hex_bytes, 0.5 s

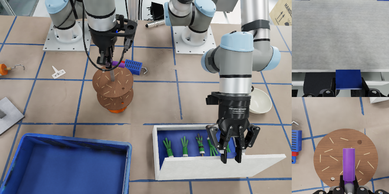R -98 523 431, 0 100 0, -15 0 -99, 15. L 259 510 113, 4 60 -80, 100 -1 4, 37. Camera 813, 5 86 50, 100 -6 0

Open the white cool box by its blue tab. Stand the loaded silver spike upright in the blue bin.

800800800800800800FFF72980193B800855802FEB
